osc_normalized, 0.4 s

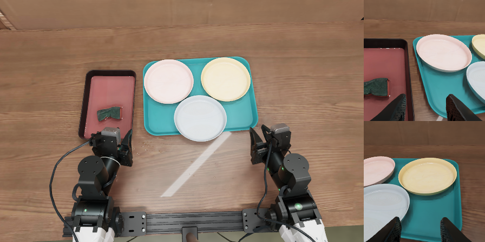R 256 -194 156, 92 24 -29, 22 -97 -10, 36. L 256 204 164, 92 -24 -32, -22 -97 11, 36. Camera 30 38 907, 33 -1 -94, -3 -100 0

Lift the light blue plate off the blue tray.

[0.150, 0.086, -0.124, 0.065, 0.426, 0.030, 0.25, 0.138, -0.096, 0.028, -0.108, 0.415, -0.023, 0.25]
